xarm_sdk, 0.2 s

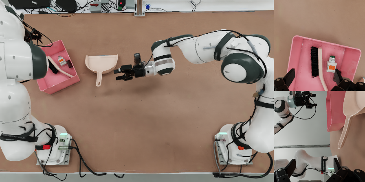R 332 158 178, -20 98 0, 0 0 -100, 86. L 530 660 189, 2 -2 -100, 65 -76 3, 89. Camera -95 21 1036, 36 1 -93, 0 -100 -1
right.set_servo_cartesian([331.6, 157.8, 178.1, -90.0, 0.1, 11.6])
right.set_gripper_position(824)
left.set_servo_cartesian([529.6, 660.3, 188.9, 178.4, 0.0, 40.2])
left.set_gripper_position(850)

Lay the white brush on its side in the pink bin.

right.set_servo_cartesian([331.7, 158.0, 178.2, -90.0, 0.1, 11.7])
right.set_gripper_position(820)
left.set_servo_cartesian([530.9, 663.5, 190.8, 179.9, 0.1, 39.7])
left.set_gripper_position(847)
